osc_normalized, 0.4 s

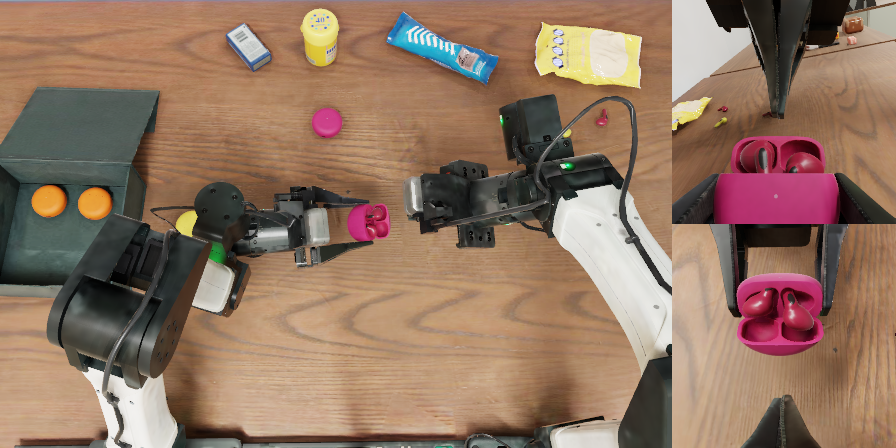R 303 -80 153, 10 70 -71, 98 6 20, 0. L 298 -8 137, 10 -100 -2, -97 -9 -22, 49. Camera 31 31 906, 33 -1 -94, -1 -100 1

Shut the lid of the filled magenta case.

[0.016, 0.090, -0.108, 0.187, 0.012, 0.036, 1.00, 0.000, 0.000, 0.000, 0.000, 0.000, 0.000, 0.08]
